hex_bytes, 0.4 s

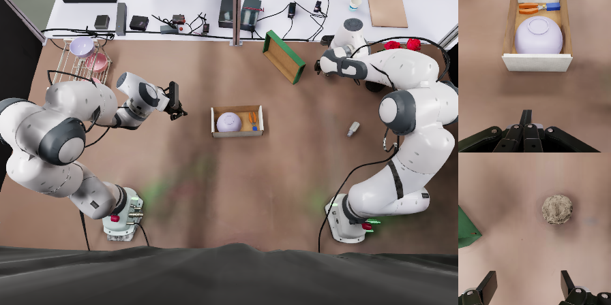R 485 1071 799, 9 99 13, 100 -9 0, 78. L -231 1088 577, 53 85 3, 5 0 -100, 0. Camera 1219, -1 95 32, 100 1 0

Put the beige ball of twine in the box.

97D94E91883B864818196800800800800800800FFF
